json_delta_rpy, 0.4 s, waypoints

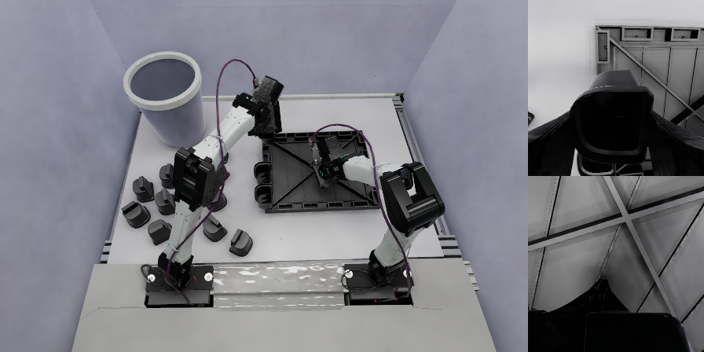R 327 -166 20, 40 17 -90, 39 -92 0, 0. L 460 33 165, 56 -9 -82, 3 -99 13, 60. Camera -169 45 960, 49 0 -87, -2 -100 -1

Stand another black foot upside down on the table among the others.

{"right": {"position": {"x": -21.6, "y": -7.3, "z": -18.1}, "rotation": {"roll": -2.1, "pitch": 5.2, "yaw": -0.6}}, "left": {"position": {"x": 8.2, "y": -10.1, "z": 26.2}, "rotation": {"roll": -5.1, "pitch": -6.2, "yaw": -0.7}, "grip": 0.23}}
